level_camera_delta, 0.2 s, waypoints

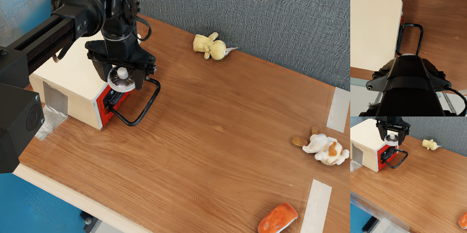R -76 494 388, -1 100 2, 96 1 -28, 46. Camera 629, 0 84 54, 100 0 0

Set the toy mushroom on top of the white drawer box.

R442487534500491499454
